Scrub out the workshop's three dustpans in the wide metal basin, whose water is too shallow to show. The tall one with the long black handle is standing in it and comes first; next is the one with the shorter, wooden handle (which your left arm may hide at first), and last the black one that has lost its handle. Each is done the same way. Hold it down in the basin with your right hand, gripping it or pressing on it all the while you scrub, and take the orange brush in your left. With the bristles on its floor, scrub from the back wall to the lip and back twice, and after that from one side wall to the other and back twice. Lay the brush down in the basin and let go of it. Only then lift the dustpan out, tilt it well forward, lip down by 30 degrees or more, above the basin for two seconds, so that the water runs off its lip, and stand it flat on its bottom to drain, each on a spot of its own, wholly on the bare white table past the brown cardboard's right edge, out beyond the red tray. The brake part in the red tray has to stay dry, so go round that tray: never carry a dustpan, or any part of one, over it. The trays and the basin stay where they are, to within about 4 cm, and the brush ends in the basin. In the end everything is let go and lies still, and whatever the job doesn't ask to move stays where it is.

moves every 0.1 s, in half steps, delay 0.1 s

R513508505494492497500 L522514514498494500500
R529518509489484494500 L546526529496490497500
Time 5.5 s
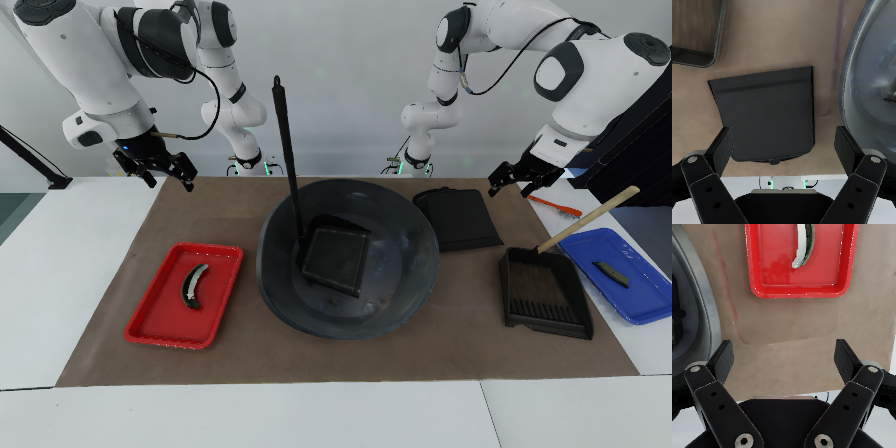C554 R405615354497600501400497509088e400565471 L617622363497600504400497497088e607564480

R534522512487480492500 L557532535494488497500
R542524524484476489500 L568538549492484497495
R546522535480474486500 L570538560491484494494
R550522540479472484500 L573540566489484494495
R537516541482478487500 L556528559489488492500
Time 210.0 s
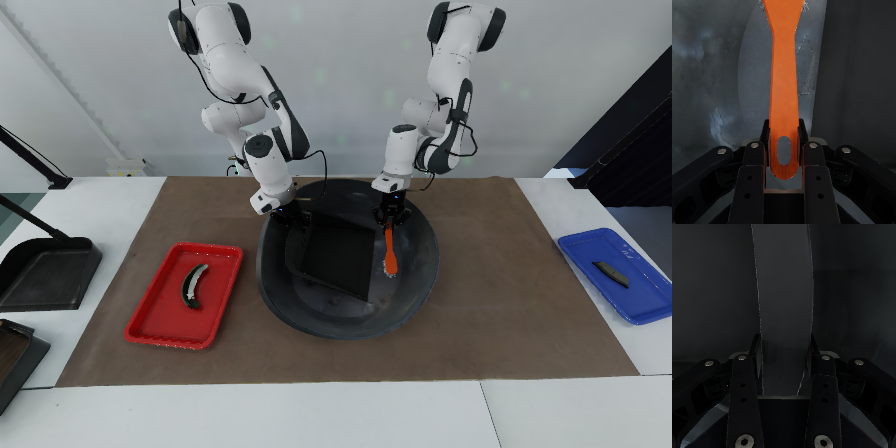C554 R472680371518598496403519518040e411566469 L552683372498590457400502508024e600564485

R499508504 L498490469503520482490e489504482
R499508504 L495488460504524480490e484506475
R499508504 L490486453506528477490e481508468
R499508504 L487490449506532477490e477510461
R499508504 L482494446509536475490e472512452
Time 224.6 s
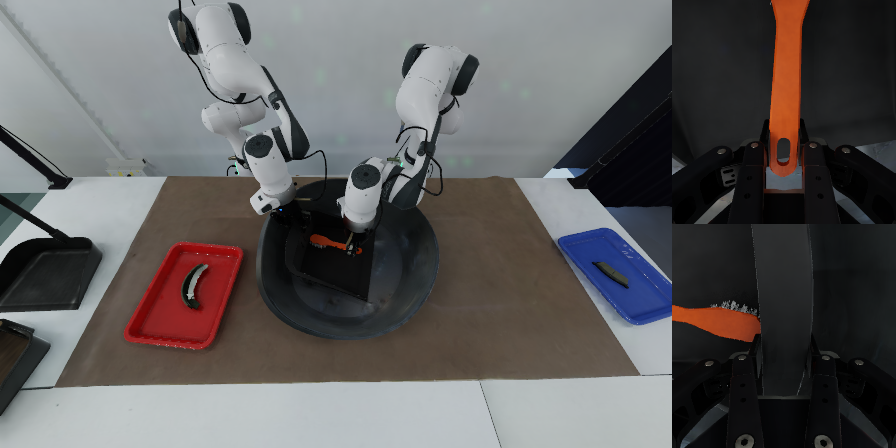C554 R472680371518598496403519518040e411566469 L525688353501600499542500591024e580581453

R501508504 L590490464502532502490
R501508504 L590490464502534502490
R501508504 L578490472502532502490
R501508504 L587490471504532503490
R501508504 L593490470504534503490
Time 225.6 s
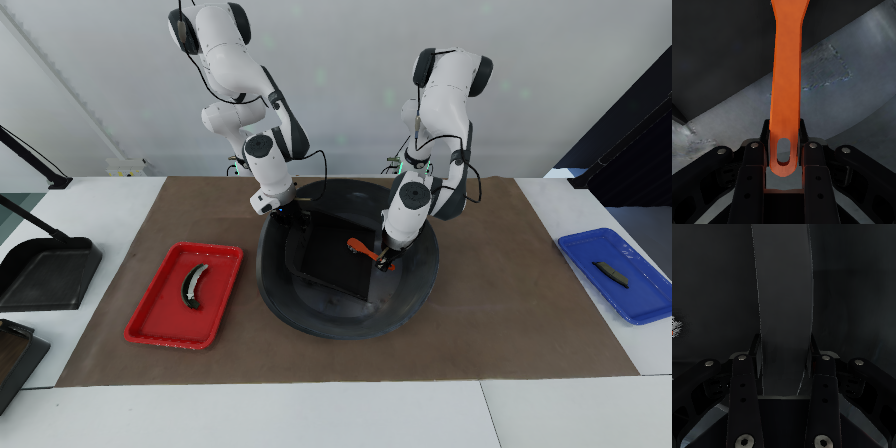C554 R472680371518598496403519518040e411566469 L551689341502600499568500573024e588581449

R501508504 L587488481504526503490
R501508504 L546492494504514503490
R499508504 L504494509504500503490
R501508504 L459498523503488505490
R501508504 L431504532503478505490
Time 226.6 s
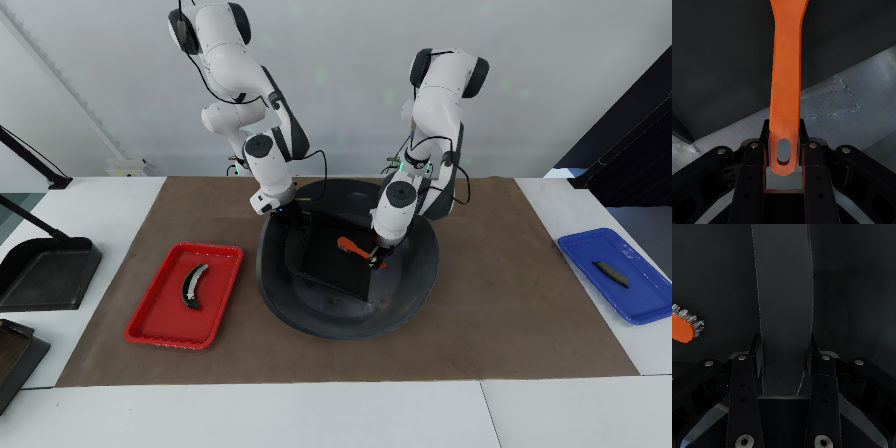C554 R472680371518598496403519518040e411566469 L539691346501600499559500581024e584582450

R501508504 L467490524502476502490
R501508504 L465490526502478502490
R501508504 L469490525502478502490
R499508504 L471490523502478502490
R499508504 L482488519502484500490
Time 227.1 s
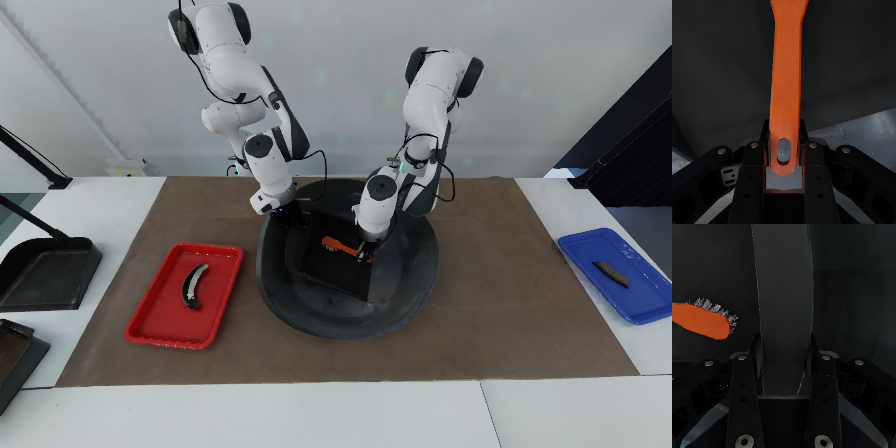C554 R472680371518598496403519518040e411566469 L529691351501600499545501589024e581582451

R501508504 L489488516502486500490
R501508504 L494488513502488500490
R501508504 L498488512502490500490
R499508504 L500488510502490500490
R501508504 L502490509502492500490
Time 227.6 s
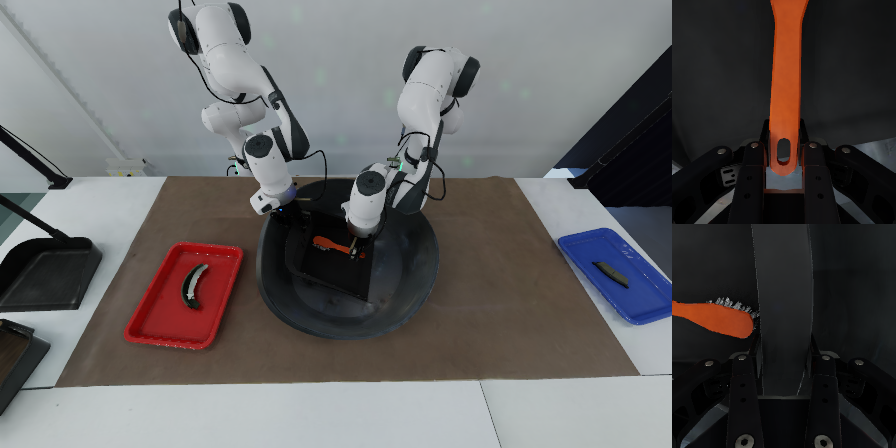C554 R472680371518598496403519518040e411566469 L523691354500600499538501593024e579582452

R501508504 L502490509502492500490
R499508504 L502490509502492500490
R501508504 L507490505502482500490
R501508504 L509490504502472500490
R499508504 L512490502502476500490
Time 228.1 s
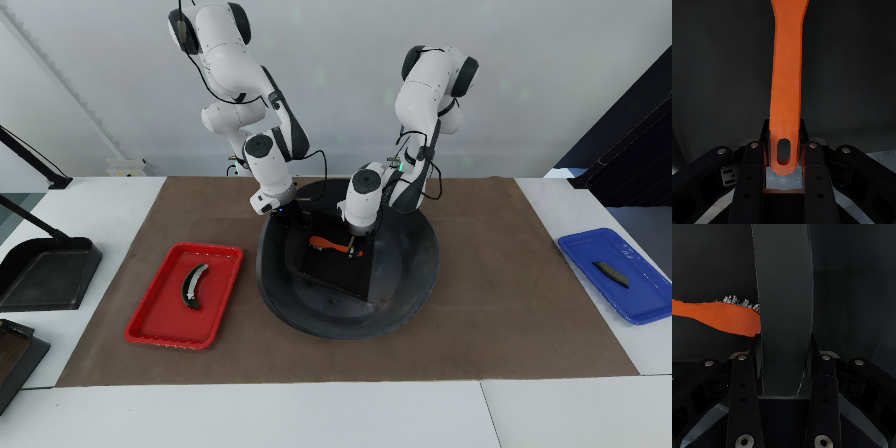C554 R472680371518598496403519518040e411566469 L521691355501600499528501596024e579582452

R501508504 L514490501502484500490
R501508504 L516490501502494500490
R501508504 L516490499
R501508504 L516490499
R501508504 L516490499
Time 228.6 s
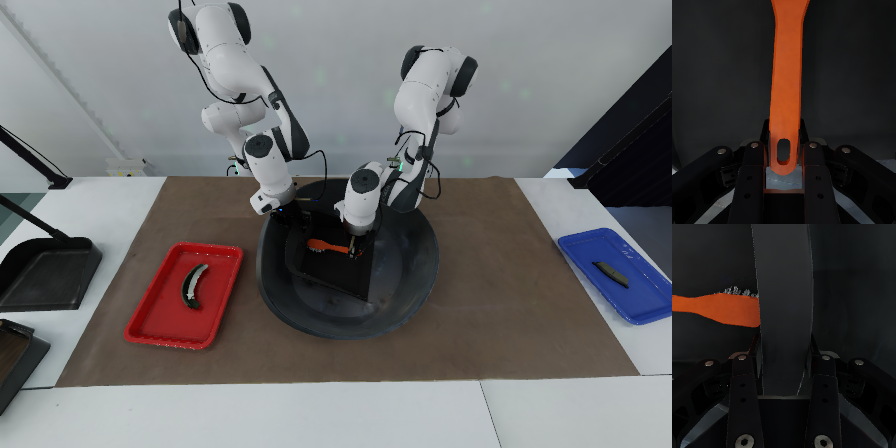C554 R472680371518598496403519518040e411566469 L521691355501600499524501597024e578582452

R499508504 L516490499
R499508504 L516490499
R501508504 L514490501
R501508504 L509490504
R499508504 L505490507
R499508504 L502490509
R501508504 L502490509
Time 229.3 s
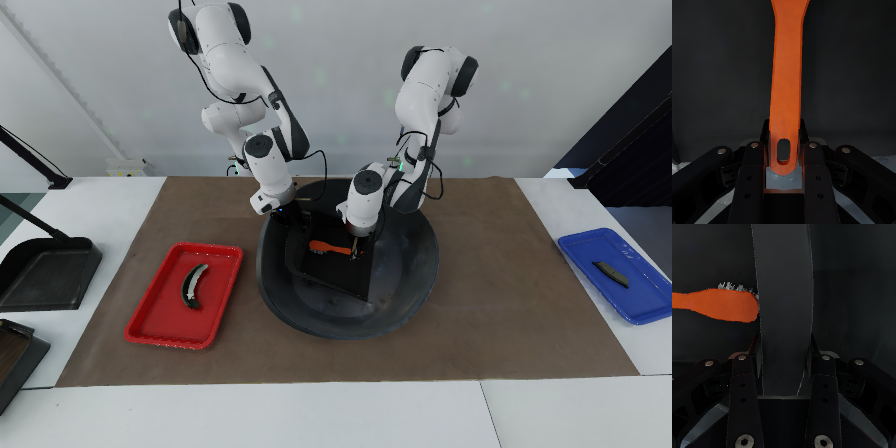C554 R472680371518598496403519518040e411566469 L523691354501600499523501597024e579582453

R501508504 L502492509
R501508504 L503494507
R499508504 L503498505
R501508504 L504500503
R499508504
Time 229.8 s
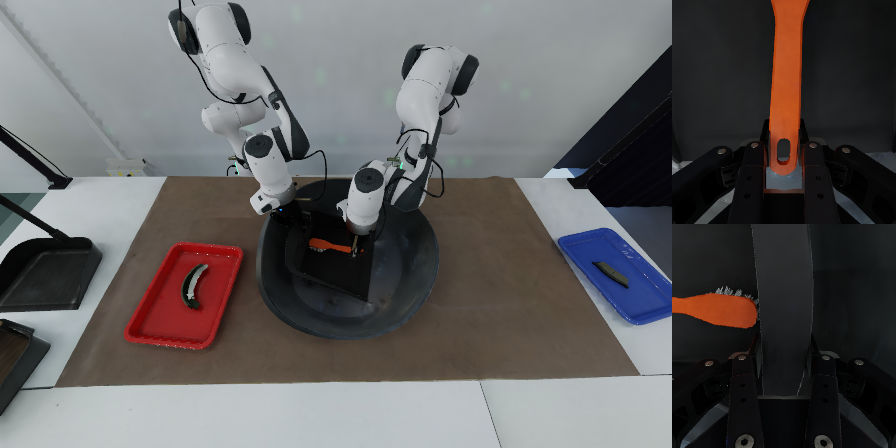C554 R472680371518598496403519518040e411566469 L523690355500600500524500597024e579581453

R499508504
R501508504
R501508504
R501508504 L502502500502484500490
R501508504 L502502500502470500490
R499508504 L504502499500456500490
R501508504 L503504496498448500490
R499508504 L500504498498442500490
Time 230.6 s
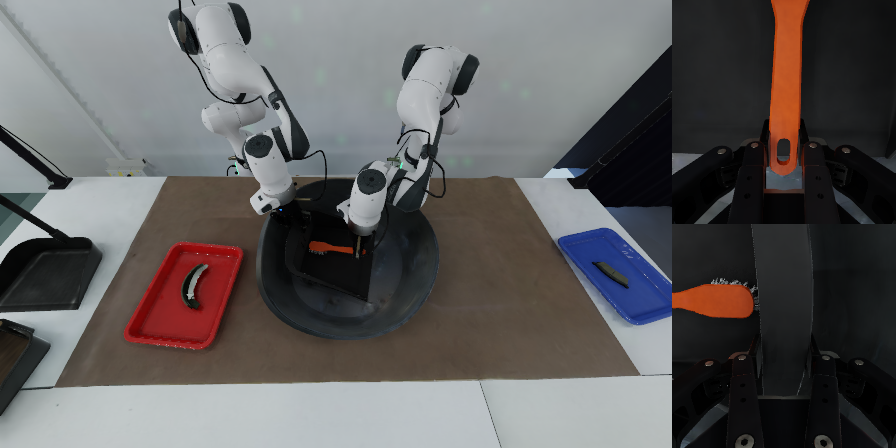C554 R472680371518598496403519518040e411566469 L524690355500600501509499600024e579581453

R499508504 L498504498498440500490
R501508504 L498504498498440500490
R501508504 L497504495498440500490
R499508504 L497504495498442500490
R499508504 L497504493498444500490
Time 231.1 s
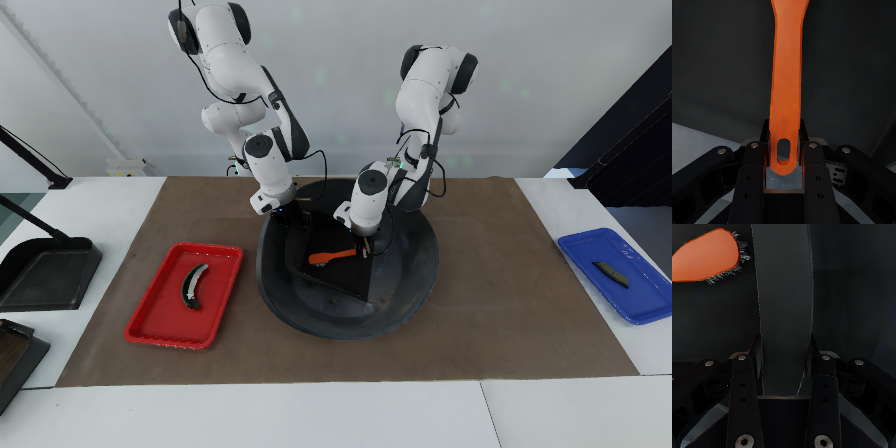C554 R472680371518598496403519518040e411566469 L525690355500600501474499597024e578581454

R501508504 L497506493498448500490
R499508504 L497506495498450498490
R501508504 L497508495498482498490
R501508504 L495508495498514500490
R501508504 L495510495498550500490
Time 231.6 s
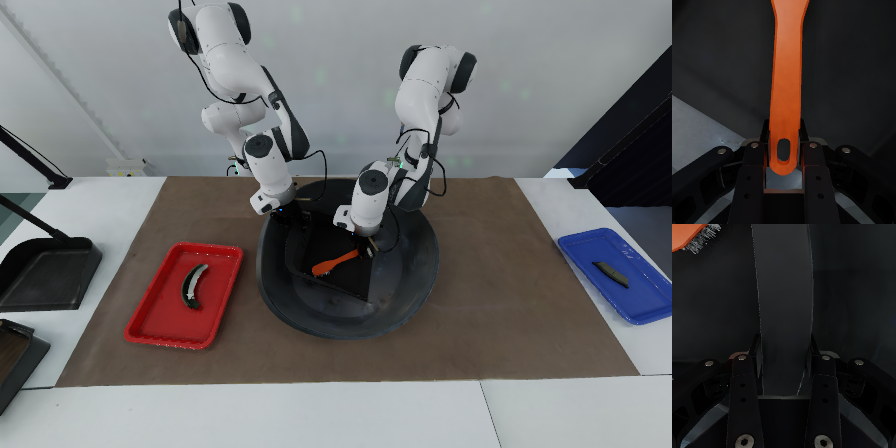C554 R472680371518598496403519518040e411566469 L525690355500600501459499591024e578581454

R499508504 L497510495498578500490
R499508504 L495510495498600500490
R501508504 L497510493498612500490
R499508504 L500510490496620499490
R499508504 L504508489494624499490
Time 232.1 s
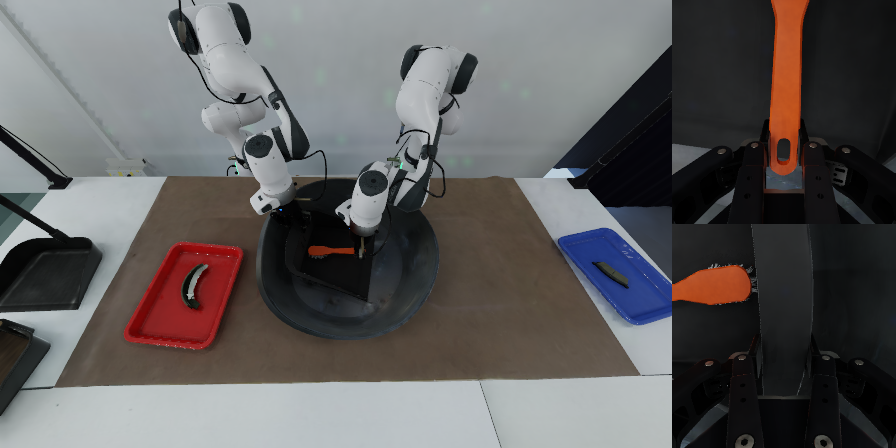C554 R472680371518598496403519518040e411566469 L524691356498600502516498599024e579581453

R501508504 L505508487494620497490
R499508504 L505508487494614497490
R499508504 L503508486494596497490
R501508504 L503510486494580497490
R499508504 L505510487494532497490
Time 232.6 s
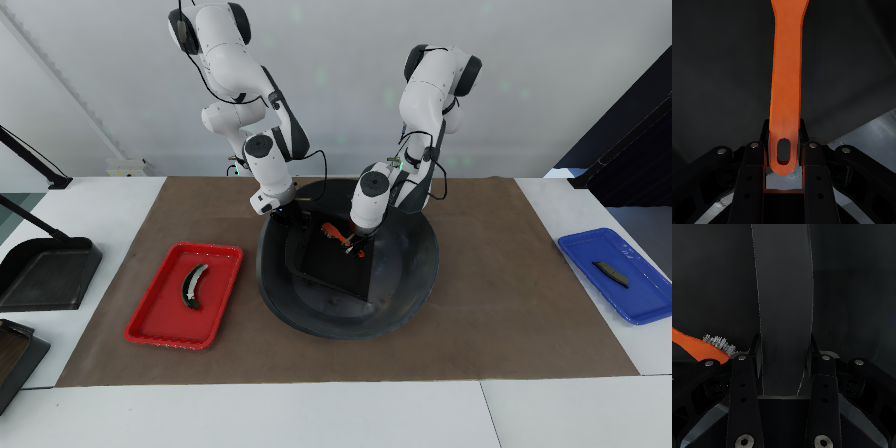C554 R472680371518598496403519518040e411566469 L524691356498600502576500565024e581581452

R499508504 L505512487495492495490
R499508504 L504512489495452495490
R499508504 L503512486495422493490
R499508504 L503512486495396493490
R499508504 L501510486495382495490
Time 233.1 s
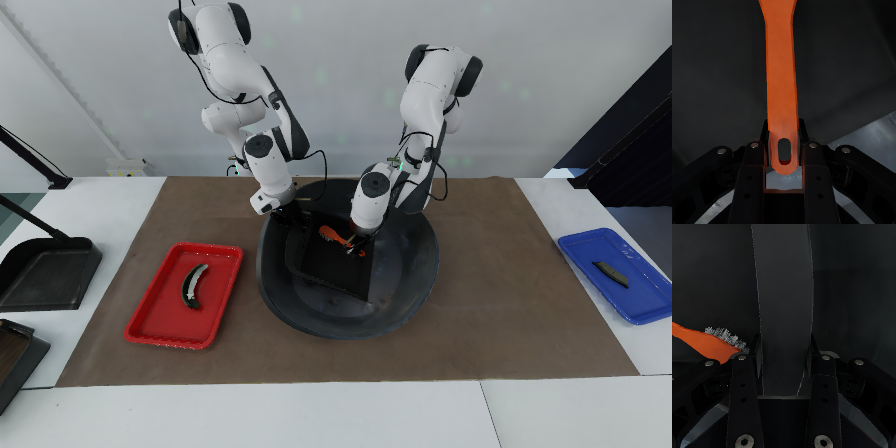C554 R472680371518598496403519518040e411566469 L525692356499600502549498587024e581581452

R499508504 L497512485495372495490
R499508504 L494512487496368497490
R499508504 L492512486496374499490
R499508504 L490512486496382499490
R499508504 L492514486496398499490
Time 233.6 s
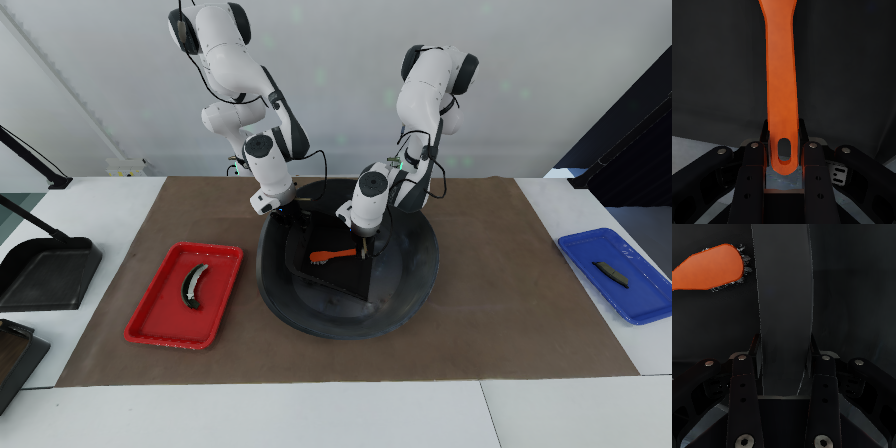C554 R472680371518598496403519518040e411566469 L526692356500600502480498598024e578581453

R499508504 L490514486496414499490
R499508504 L490516488496462499490
R499508504 L490518486496504499490
R499508504 L490518486496548501490
R499508504 L490518486496576501490
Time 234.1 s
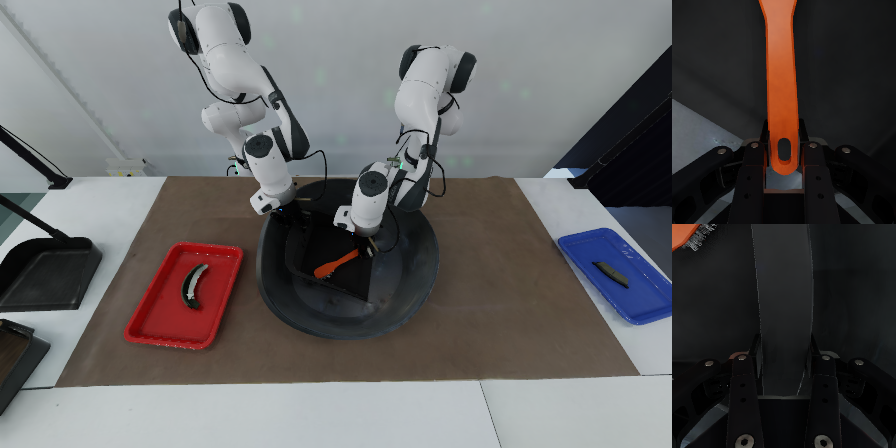C554 R472680371518598496403519518040e411566469 L526692356500600502460498592024e578581454

R499508504 L491518484496600501490
R499508504 L493518482496614501490
R499508504 L495518481494624501490
R499508504 L498518479492628501490
R499508504 L500518478492622499490
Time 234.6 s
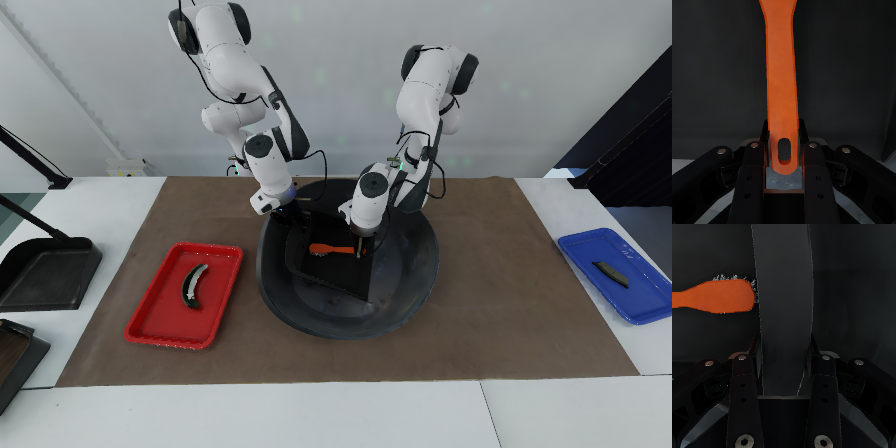C554 R472680371518598496403519518040e411566469 L525693357499600503530497595024e579581453

R499508504 L500516480492616499490
R499508504 L498516477492598499490
R499508504 L498516479492584499490
R499508504 L498516477492536497490
R499508504 L500518480494496497490
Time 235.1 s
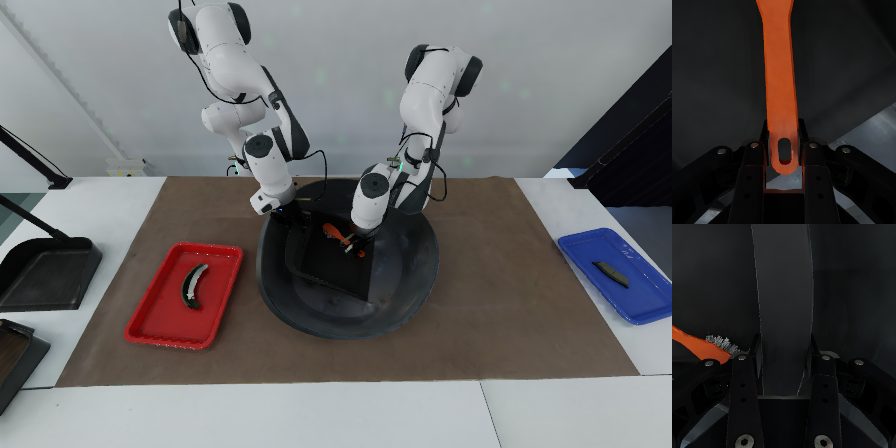C554 R473680371518598497403519518040e411566469 L524693356498600502578501563024e581581452

R500508502 L501520484497456495490
R500508502 L501522484497428495490
R500508502 L499520484497404495490
R500508502 L495518483497390495490
R500508502 L491518482497382495490
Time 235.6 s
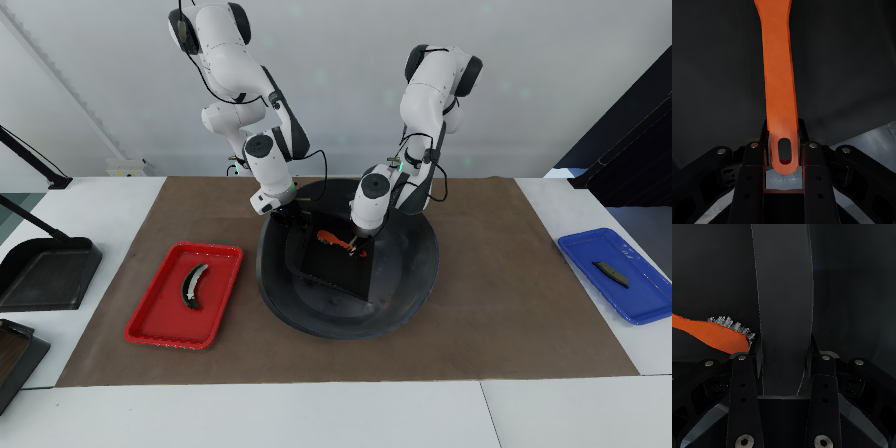C554 R473680371518598497403519518040e411566469 L526694357500600502539498592024e580581452

R500508502 L489518484496378497490
R500508502 L489518484496384499490
R500508502 L489520484496390499490
R500508502 L489520482496406499490
R500508502 L489520482496418499490
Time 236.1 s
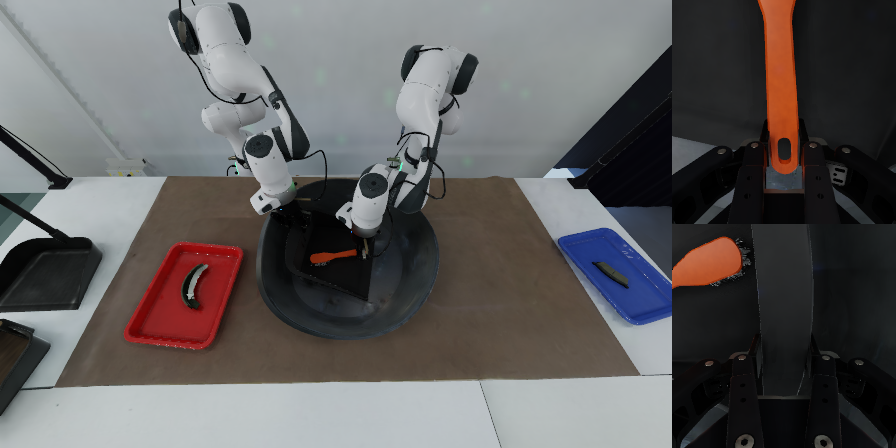C554 R473680371518598497403519518040e411566469 L526694357500600502478498597024e578581453

R500508502 L489520482496446499490
R500508502 L489520482496468499490
R500508502 L487518481496484499490
R500508502 L487518481496490499490
R500508502 L487518481496492499490
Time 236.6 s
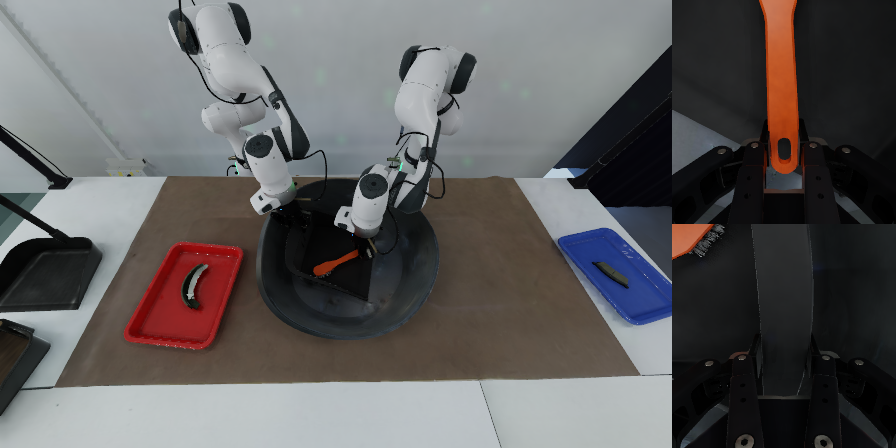C554 R473680371518598497403519518040e411566469 L526694357500600502458498591024e577582454

R500508502 L487518481496492499490
R500508502 L487518481494492499490
R500508502 L489516482496494499490
R500508502 L489514482496496499490
R500508502 L491512484
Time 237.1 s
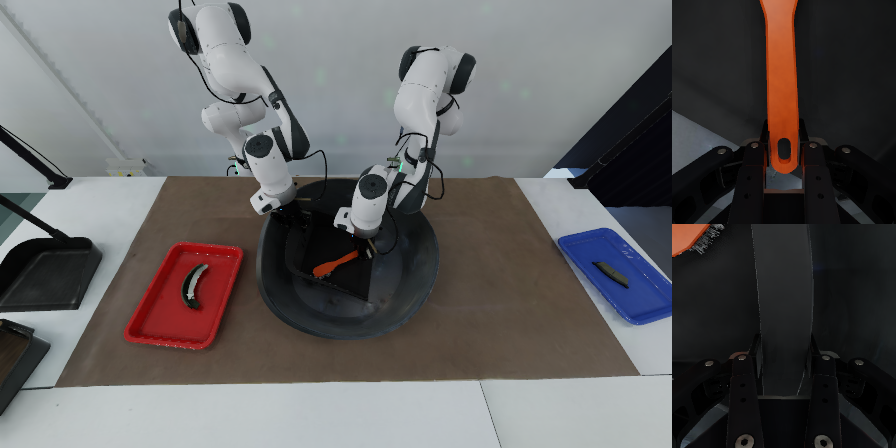C554 R473680371518598497403519518040e411566469 L526695357500600502457498590024e577582454

R500508502 L491512484
R500508502 L491512484
R500508502 L491512484
R500508502 L491512484
R500508502 L491512484
R500508502 L492508486
R500508502 L496504489
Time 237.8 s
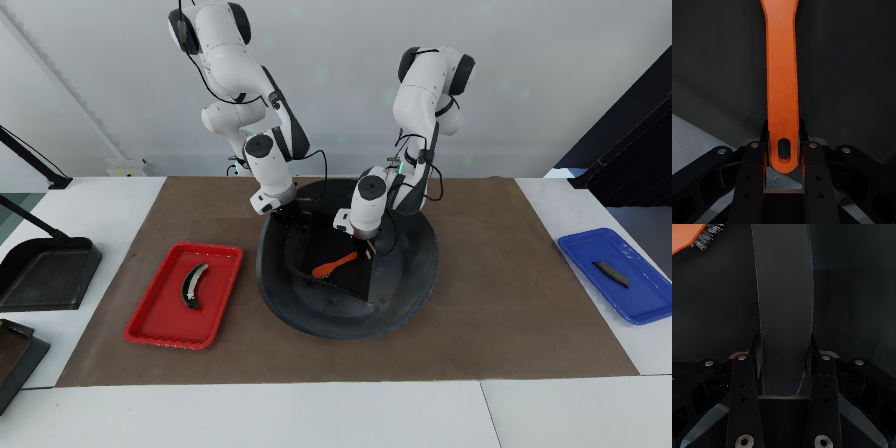C554 R473680371518598497403519518040e411566469 L525696356500600501456499590024e577583453

R500508502 L498500491
R500508502 L498498491
R500508502 L498498491
R500508502 L498498491
R500508502 L499498494
R500508502 L499498494
R500508502 L499498494
R500508502 L499498494
R500508502 L499498494
R500508502 L499498494
R500508502 L499498494
R500508502 L499498494
R500508502
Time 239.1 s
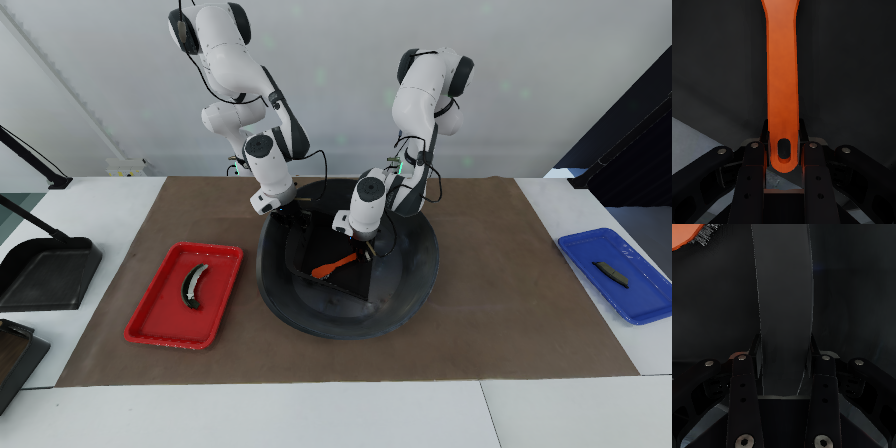C554 R473680371518598497403519518040e411566469 L524696355500600500455499589024e576583453

R500508502
R500508502
R500508502
R500508502 L523476517500490500490
R500508502 L544454535500480500490
R500508502 L568438551500466500490
R500508502 L585426571500456500490
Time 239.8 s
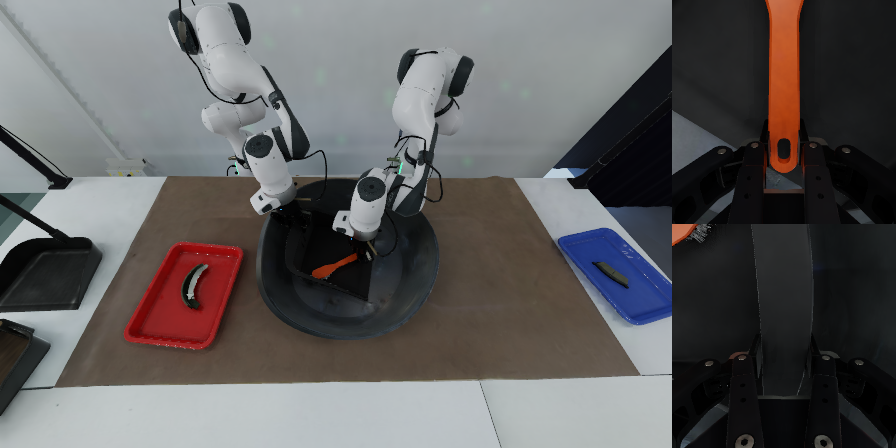C554 R473680371518598497403519518040e411566469 L528693355500600499446500584024e578581455

R500508502 L583438578500450500490
R500508502 L575458579502448500490
R500508502 L565480575502450500490
R500508502 L559496568502450500490
R500508502 L554502561500450500490
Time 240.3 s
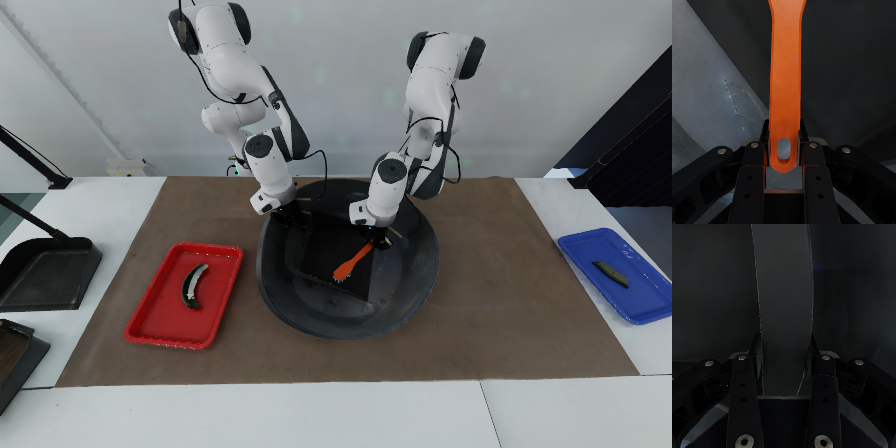C554 R473680371518598497403519518040e411566469 L539687362499600500421499561024e584574462

R500508502 L551502556500450500490
R500508502 L549500554498450500490
R500508502 L549496554498450500490
R500508502 L551494554498450502490
R500508502 L551494554498450502490
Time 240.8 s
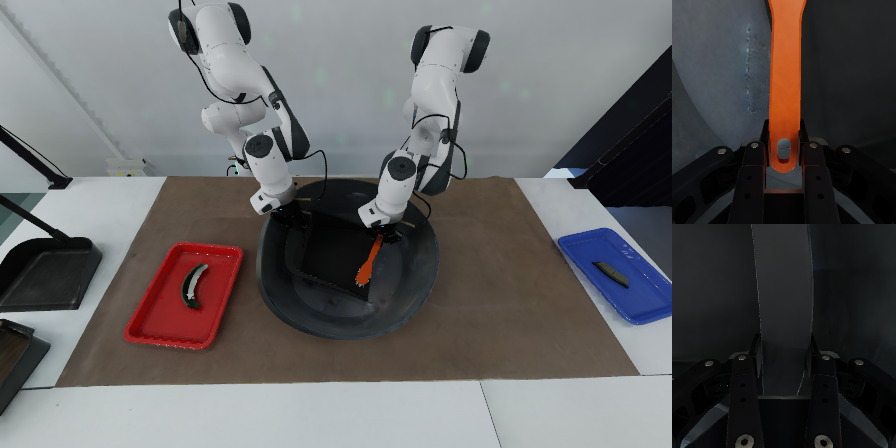C554 R473680371518598497403519518040e411566469 L545689366500600500405500531024e587571466

R500508502 L551494554498452502490
R500508502 L549496554498454502490
R500508502 L540508550498466502490
R500508502 L530520544498476500490
R500508502 L521518539498488500490
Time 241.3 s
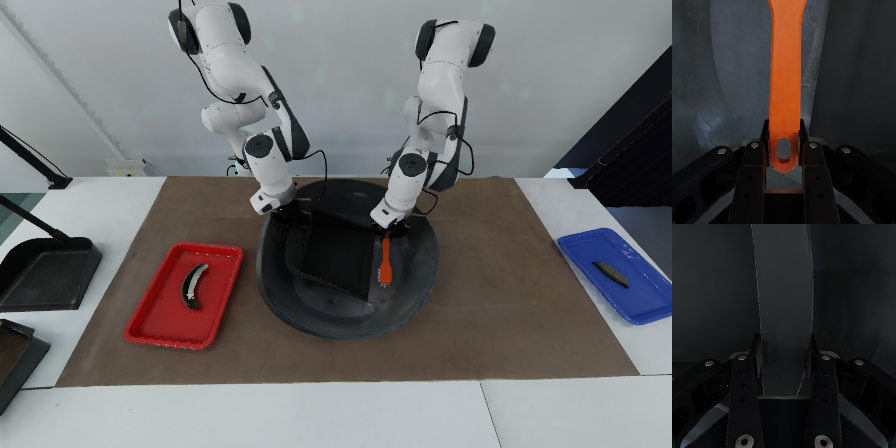C554 R473680371518598497403519518040e411566469 L551690370499600500400499506024e590569469

R500508502 L514522533
R500508502 L511522528
R500508502 L509522526
R500508502 L510518524
R500508502 L508518522
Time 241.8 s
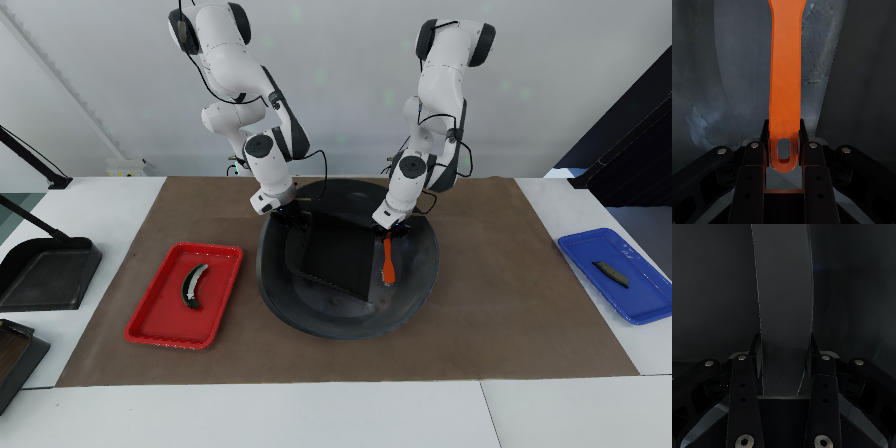C554 R473680371518598497403519518040e411566469 L552694372499600499400499504024e590569469

R500508502 L507520520
R500508502 L507524518
R500508502 L505528517
R500508502 L505524517
R500508502 L505518517
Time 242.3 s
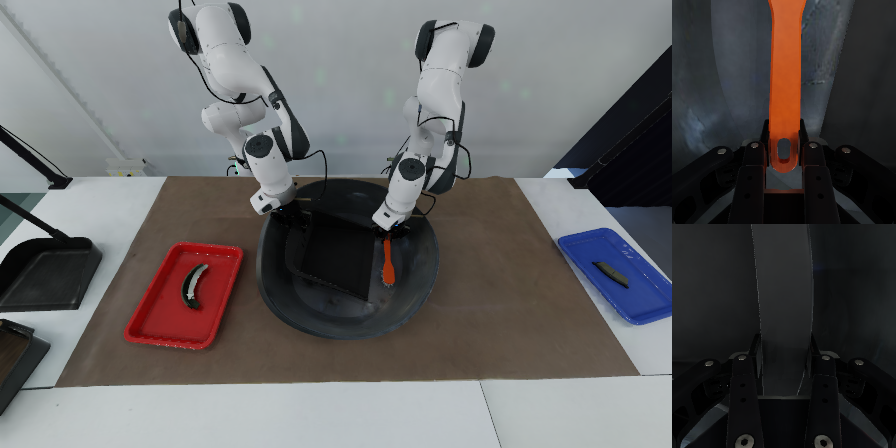C554 R473680371518598497403519518040e411566469 L553697372500600499400500504024e589570468

R500508502 L505512519
R500508502 L503508519
R500508502 L503504517
R500508502 L503502517
R500508502 L503502517
